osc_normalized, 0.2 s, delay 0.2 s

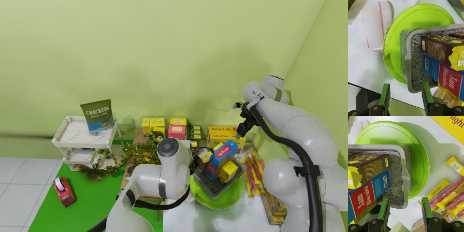R 582 -286 302, -24 29 -93, 58 -72 -38, 48. L 356 -15 302, 24 -28 -93, 59 -72 37, 47. Camera -44 60 1073, 70 1 -71, 3 -100 1

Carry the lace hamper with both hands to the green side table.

[-0.002, 0.001, 0.002, 0.000, 0.000, 0.000, -0.06, 0.002, 0.000, 0.001, 0.000, 0.000, 0.000, -0.06]
